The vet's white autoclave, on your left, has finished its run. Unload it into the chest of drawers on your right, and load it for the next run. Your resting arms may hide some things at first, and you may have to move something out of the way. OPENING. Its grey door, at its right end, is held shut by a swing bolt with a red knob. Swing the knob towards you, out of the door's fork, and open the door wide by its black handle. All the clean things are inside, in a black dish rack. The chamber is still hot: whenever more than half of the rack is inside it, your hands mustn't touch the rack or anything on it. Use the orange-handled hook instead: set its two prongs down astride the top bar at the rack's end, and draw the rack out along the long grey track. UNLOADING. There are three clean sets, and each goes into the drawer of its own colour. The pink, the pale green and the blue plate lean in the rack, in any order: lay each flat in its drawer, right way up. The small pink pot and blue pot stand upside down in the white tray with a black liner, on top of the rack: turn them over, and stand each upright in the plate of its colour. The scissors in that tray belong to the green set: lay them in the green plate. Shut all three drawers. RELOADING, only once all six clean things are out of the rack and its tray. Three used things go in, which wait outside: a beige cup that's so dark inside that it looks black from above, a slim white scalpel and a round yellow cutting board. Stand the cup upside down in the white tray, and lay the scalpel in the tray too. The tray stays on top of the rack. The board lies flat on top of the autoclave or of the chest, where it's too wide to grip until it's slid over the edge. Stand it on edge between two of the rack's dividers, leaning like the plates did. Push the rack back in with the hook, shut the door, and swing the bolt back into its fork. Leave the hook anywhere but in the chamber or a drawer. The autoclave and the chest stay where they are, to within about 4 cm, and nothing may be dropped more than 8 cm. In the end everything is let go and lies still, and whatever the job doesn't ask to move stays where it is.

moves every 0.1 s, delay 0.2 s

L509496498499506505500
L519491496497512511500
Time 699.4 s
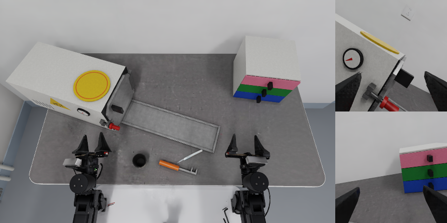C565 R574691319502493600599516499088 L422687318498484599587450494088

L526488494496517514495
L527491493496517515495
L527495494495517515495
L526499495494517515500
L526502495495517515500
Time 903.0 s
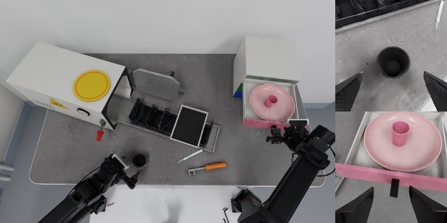C565 R607687324500571570600499501048 L458721294547571552574500433086

R501500491502507500500
R501500492502506500500
R501500492502506500500
R501499492502506500500
R502499493502506500500
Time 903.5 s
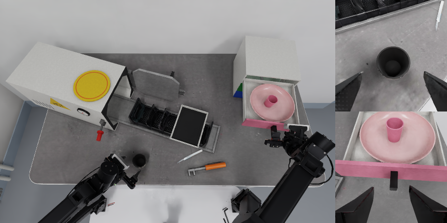C565 R606688320505570572600500493048 L458721294547571552574500433086

R502499495502504500500
R502499498
hold
R500498500
hold
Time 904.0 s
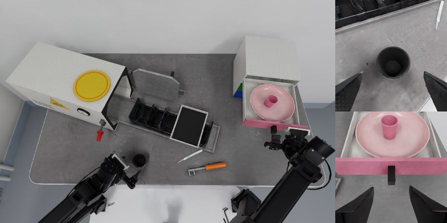C565 R607688318509568572599500487048 L458721294547571552574500433086

hold
hold
hold
hold
R501505505 L505513506
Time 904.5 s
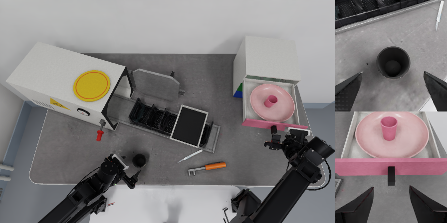C565 R607688318509568573599500487048 L458721294547571552574500433086

R502511509 L511525513
R503513510 L513528515501501500500
R504514513 L515521517
R504516516501500499500 L517518518
R504519517 L512509512502501498494
R505518517 L507500506502501498494
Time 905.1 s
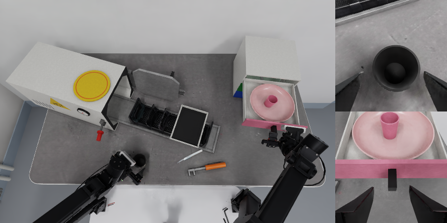C565 R607694322509568573599501487048 L462732300546573551574501433086

R504509510501501499494 L503498501501500499487
R503502504502501499494 L501500499500500500487
R502499501501501499487 L501500500500500500487
R501499501500500500487 L500501500500500500487
R501499500500500500487 L500500500500500500487
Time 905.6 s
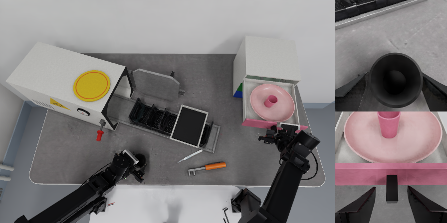C565 R608699327509567574599500487041 L464734302547571552574501432068

R500500500500500500487 L500500500500500500487
R500500500500500500487 L500500500500500500494
R500500500500500500487 L500500500500500500494
R500500500500500500489 L500500500500500500494
R500500500500500499491 L500500500500500500504
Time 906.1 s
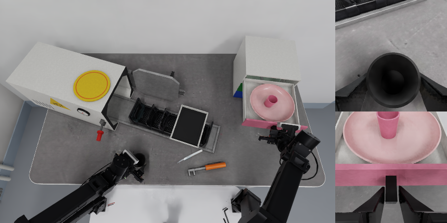C565 R608699327509567574599500487016 L464734302547571552574501432064

R500500500500500499495
R501500500500500500495
R503500515503500499495
R504499530506500499504
R506498537508500498500
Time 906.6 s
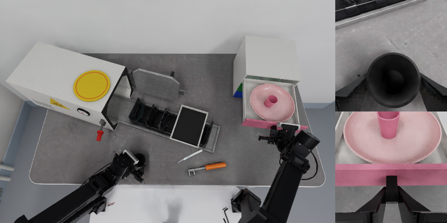C565 R608699328510567574599500487014 L464734302547571552574501432064

R506498537508500499500
R507498539508500499500
R507498537508500498500
R507497537509500498500
R507497539509501498500
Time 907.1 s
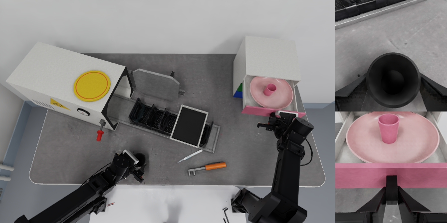C565 R611699344510558581599501487014 L464734302547571552574501432064

R507497537508501498500
R507497537508500498500
R507497538509500498500
R507497537509500498500
R507497538508501498500 L498489498
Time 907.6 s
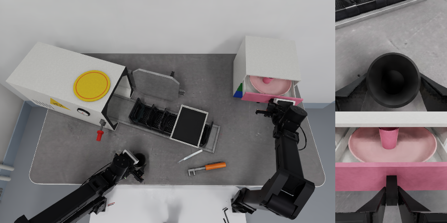C565 R613699362511548587599501487014 L464734302547571552574501432064

R507497537507501499500 L496479495
R505497528506500499500 L495481495
R504497517504500499500 L492486491
R502498511 L491487489
R502498509 L491488490
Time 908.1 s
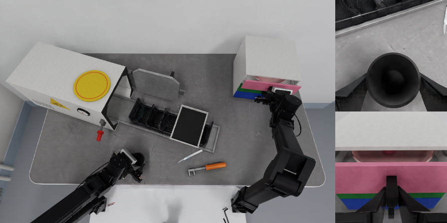C565 R615699377512540591599500487014 L463727300548570553574501433064

R502498508 L492491492
R502498507 L494493493
R502498506 L495493495
R502499505 L497495496
R502498507 L498497498
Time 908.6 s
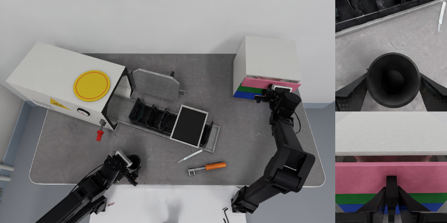C565 R616699380512539591599501487014 L460721297547571552574501433064

R503498509
R503498510
R502498508
R502499505
R502499503
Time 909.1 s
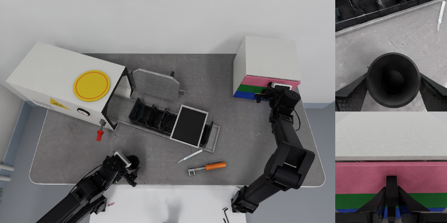C565 R616699382512539591599501487014 L459720296547572552574501433064

R502498503
R502498503
R502498503
R502499503
R501499503
R501498503
R502498503501500499521 L511495504494500495500
R502499503501500499521 L522489508488499490500
R501500502500500499513 L530484510485498486500
R500503501 L531484511484498485500
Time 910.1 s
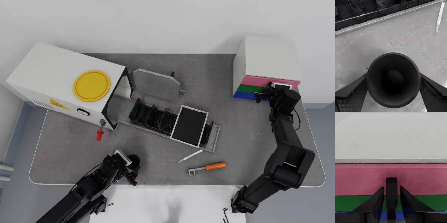C565 R616698383512538592599500487027 L461719297548573549574495433064

R500502500 L530485510484498485500
R500502500 L529485510484498486500
R496497486500499501500 L526486509486498487500
R492491473501497502500 L522488507488498489500
R489485467502496502500 L520490506488499490500
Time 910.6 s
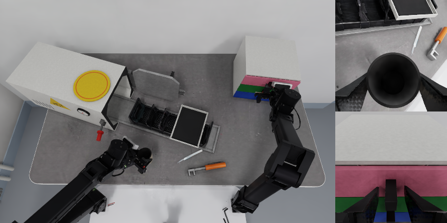C565 R616698383512538592599500487034 L475712303562571532572463441064

R483485468504492504507 L521489507488499490500
R476490470505487506507 L523488508487498489500
R478492477504487506500 L520490506489498491500
R477490478505487506505 L520490506489499491500
R475489474506486506505 L522489507488499490500
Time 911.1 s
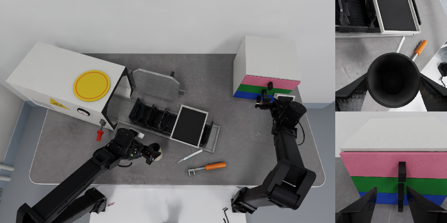C565 R609694368499535594600506498040 L484707306572566520566442453064

R478490478505487506500 L519490506489499491500
R477488478506487506506 L519490507489499491500
R475489473506486507505 L521489507487499490500
R477490476505488506500 L519490506489499491500
R477489477505487506506 L519490506489499491500
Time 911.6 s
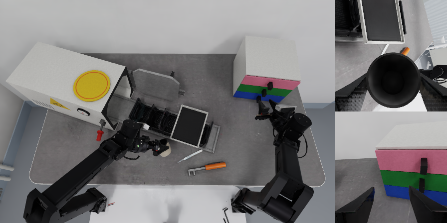C565 R600690357478527594597515519048 L493702310581558511558426466064

R475489474505487507506 L521489507488499490500
R476489475505487506500 L519490506489499491500
R476489476504489506508 L518490505490499491500
R473488475504489506508 L519490506489499491500
R470487473504489505500 L520490506489499491500
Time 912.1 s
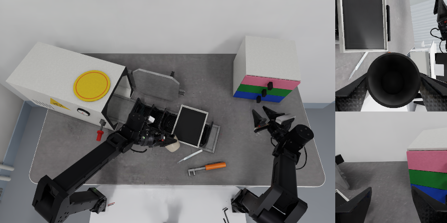C565 R590686345459516590590521538056 L502698314588547504547414481064

R481491482503492503500 L513494503493500494500
R481491483502494503508 L513494503493500494500
R475490480501495504508 L517492505491500493500
R469487476502494504500 L520490506489500491500
R480492485500496503500 L513493503492500494500
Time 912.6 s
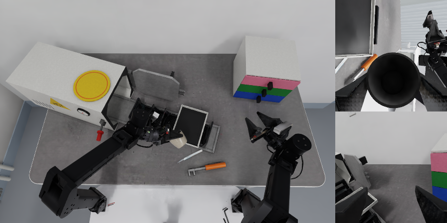C565 R579681335447509584583524550067 L509694317593537500537407495064

R480493486500497502509 L513494504492500494500
R474491482499497502509 L517492505491499492500
R469488479500497502505 L520491506489499491500
R481495487499499503500 L513493503493500494500
R482496488498500503509 L513494504493500494500
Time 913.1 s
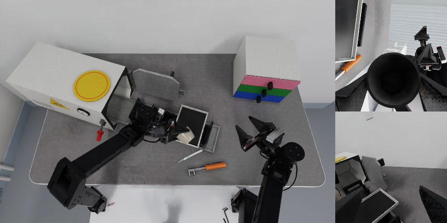C565 R566675326441505581579523556078 L516690320596526497526404509064

R476492484499499503509 L516493505491500493500
R471488480500498502505 L519491506489500492500
R483494488 L513494503492500494500
R495499496 L517492505490499492500
L523489508487499489500
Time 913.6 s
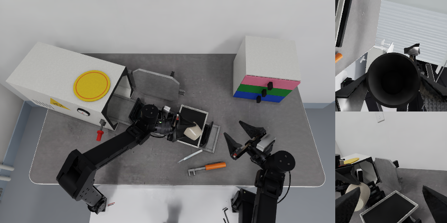C565 R555671319438503578577524560086 L523686322599515496516404522064

L528486511484498487500
R499499498 L528484512483498487500
R499499498 L517490508489498492500
L515493507490498493500
L517493508489498492500
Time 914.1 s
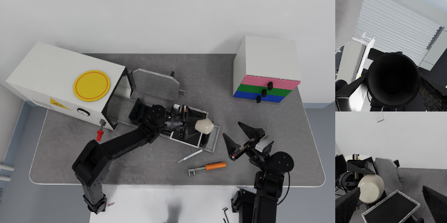C565 R554671318439504579577526559086 L533680326600498496500409541064

L518494508489498492500
L510497505493499495500
L508498505494499496500
L510499505494499496500
L510500504494499497500
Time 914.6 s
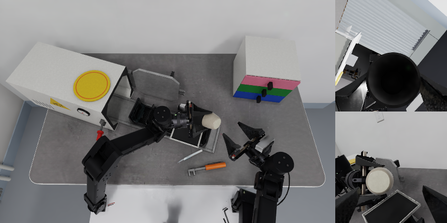C565 R554671318439504579577526558086 L539676329599487499489416553064

L509501503494499497500
L508501504495499497500
L508502504495498497500
L508501504495499497500
L507502503496499498500
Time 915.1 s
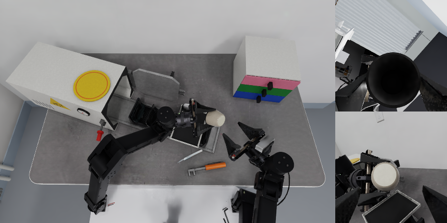C565 R554671318439503579577526559086 L543674331598481501484420559064

L504504502
L502505501
L502505501
L502505501
L502504501
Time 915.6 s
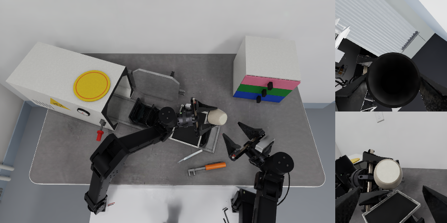C565 R554671318439503579577526559086 L544673332598479502482423561064

L501503500
hold
hold
hold
R493499508
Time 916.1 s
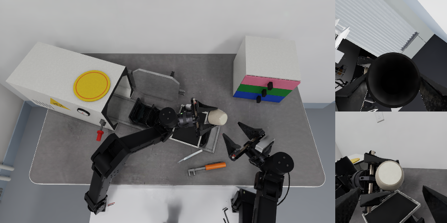C565 R554671318439504579577526559086 L545674332598479503482423561064

R488498514
R489497516
R492495514
R495495510
R496496508
R496496507
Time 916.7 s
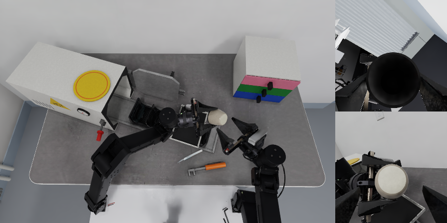C565 R549671324438505578576527558086 L545674332598479503482423561064

R496496507
R496496506
R496497506
R496497507
R498496505
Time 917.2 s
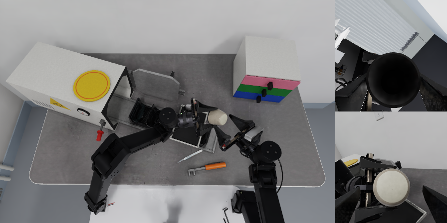C565 R547671327438505579577527558086 L545674332598479503482423562064

R499496502502500499494
R500496500502500499494
R500496500501500500487
R500497501501500500487
R500498501501500500487
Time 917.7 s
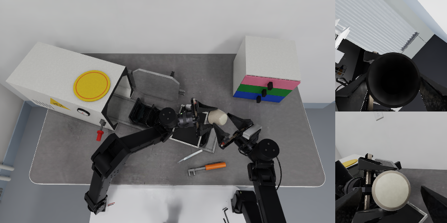C565 R546671328439505579577527558079 L545674332598479503482423562064

R500498500501500500487
R500498500501500500487
R500499500501500500487
R500500500500500500487
R500500500500500500487
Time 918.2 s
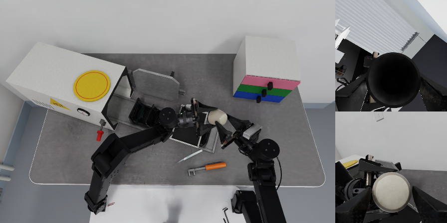C565 R546670328439504579577527558055 L545674332598479503482423561064

R500501500500500500487
R500501500500500500494
R500500500500500500494
R500500500500500500494
R500500500500500500504
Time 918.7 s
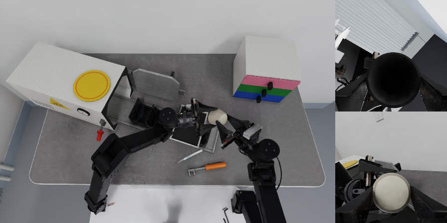C565 R546670328439504579577526558050 L545674332598479503482423561064

hold
hold
L500500500500500500525
L500500500500500500525
L500500500500500500515
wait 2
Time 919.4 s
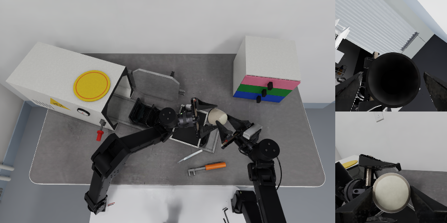C565 R546670328439504579577526558050 L545674332598479503482423561086

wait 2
L485503500
L471507499
L462505499
L474499500
L479494491509503503500
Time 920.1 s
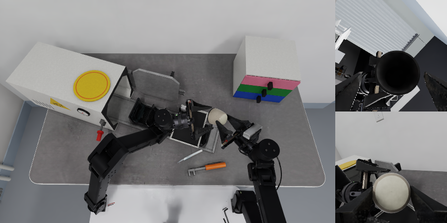C565 R546670328439504579577526558050 L538677332598480504482424562087

L476494484514504507500
R495509505494501494500 L475492482519504509494
R490517511489502489500 L480494482520504510494
R489523515486503485500 L484499482519505511493
R490526515485504485500 L485502484519504511500
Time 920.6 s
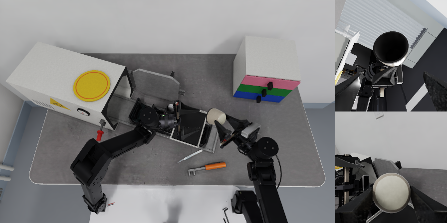C565 R544672329439509579578526557050 L526674327599487498490413548084

R490524514485504484500 L488508486519504511494
R491524514486504484500 L490512487520504510500
R491523514486503485500 L493516489520505510495
R491524514486503485500 L494518491520505510500
R490522514486503485500 L496520492521505510494
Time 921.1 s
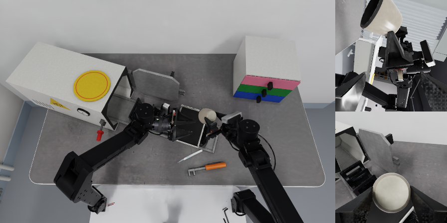C565 R538683336448542575585519548050 L521676320599506491508402521074

R490522514486504485500 L497521492521504509495
R491523514486504485500 L498521492521504509494
R492523513486504485500 L498520493521504509500
R492525512486503485500 L497520493521504510495
R492528511486503486500 L497520494521504510500
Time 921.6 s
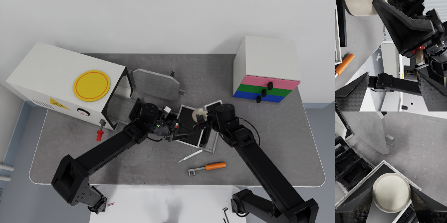C565 R532693344465569563590508542050 L519687317596525489524403490066

R496533507490503491500 L497520494521504509494
R500535502495502496500 L498520494521504509500
R501527501 L498520494521504509494
R500519503 L497520494520504510500
R500508504 L497520495520504510495
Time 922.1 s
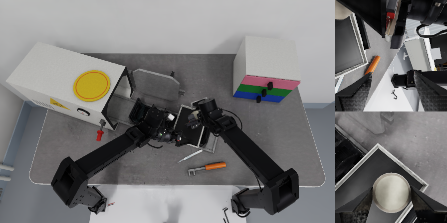C565 R529708346478583551592500539050 L519697313590543494537416460057

R500504502 L497520495520504510500
R501505500 L497520495520504509494
R501505500 L497520495520504509500
R501505500 L498518496521504509494
R501505500 L499517497521504509500
